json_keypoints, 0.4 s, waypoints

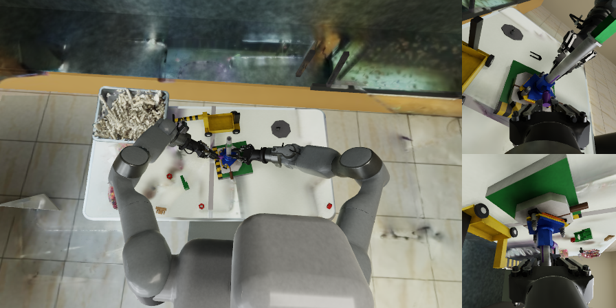R 489 57 138, 18 85 -50, -98 21 0, 22. L 477 113 105, -16 -79 -59, -80 -25 55, 18. Camera 70 47 1388, 32 0 -95, 5 -100 1
{"right": {"points": [467.5, -44.9, 197.2, 509.6, 52.6, 137.5, 468.7, 61.3, 137.5]}, "left": {"points": [495.7, 207.8, 176.0, 461.6, 107.9, 115.6, 492.3, 117.5, 94.7]}}

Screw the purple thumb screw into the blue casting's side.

{"right": {"points": [468.4, -45.3, 197.2, 499.6, 54.5, 137.5, 480.1, 58.7, 137.5]}, "left": {"points": [478.3, 200.4, 186.9, 467.8, 109.3, 108.9, 485.9, 114.9, 102.5]}}
